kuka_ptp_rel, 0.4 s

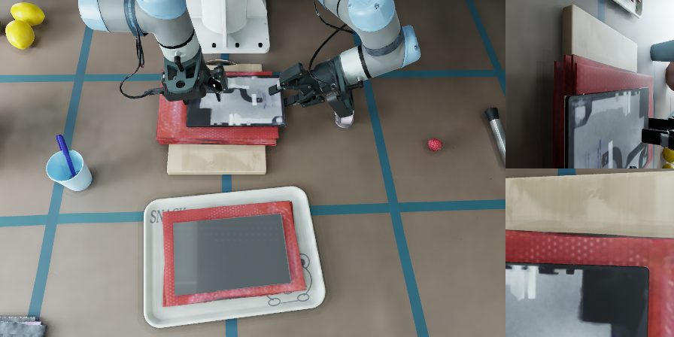R joints 21 -58 102 -83 106 77, 326 -58 63, 0 16 -99, -2 -99 -16, 81. L joints -27 -114 -105 26 -244 85, 330 128 74, -2 -82 -58, -2 -58 82, 61. Camera 850 2 799, -41 7 -91, 6 100 5

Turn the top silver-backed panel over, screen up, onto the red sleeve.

R: PTP_REL {A1 0.58, A2 -1.85, A3 1.80, A4 2.05, A5 0.86, A6 0.19}
R: GRIP(78.0)
L: PTP_REL {A1 -0.23, A2 4.47, A3 -1.19, A4 -12.34, A5 -0.77, A6 -4.41}
L: GRIP(60.0)
